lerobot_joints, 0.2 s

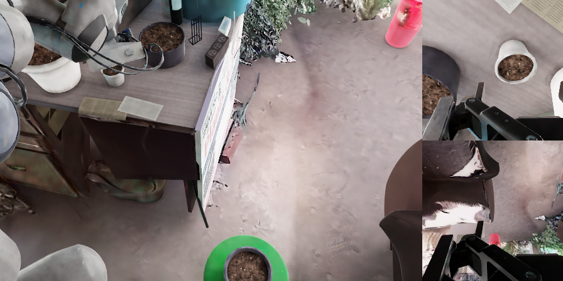R joints -3 -64 -8 -160 -3 126 -7, 348 -389 578, 49 0 -87, 1 100 1, 88. L joints 55 13 -35 -118 31 146 -48, 609 584 405, 26 27 -93, -73 68 0, 88. Camera 48 36 1111, 49 21 -84, 39 -92 0
{"right_j1.pos": -3.1, "right_j2.pos": -63.9, "right_j3.pos": -8.0, "right_j4.pos": -159.7, "right_j5.pos": -3.4, "right_j6.pos": 126.1, "right_j7.pos": -6.5, "right_grip.pos": 100, "left_j1.pos": 55.5, "left_j2.pos": 13.3, "left_j3.pos": -35.4, "left_j4.pos": -117.8, "left_j5.pos": 30.8, "left_j6.pos": 146.1, "left_j7.pos": -48.0, "left_grip.pos": 100}

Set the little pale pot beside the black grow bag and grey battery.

{"right_j1.pos": -3.1, "right_j2.pos": -63.9, "right_j3.pos": -8.0, "right_j4.pos": -159.7, "right_j5.pos": -3.4, "right_j6.pos": 126.1, "right_j7.pos": -6.5, "right_grip.pos": 100, "left_j1.pos": 54.9, "left_j2.pos": 14.5, "left_j3.pos": -34.6, "left_j4.pos": -117.6, "left_j5.pos": 32.5, "left_j6.pos": 146.6, "left_j7.pos": -49.1, "left_grip.pos": 100}
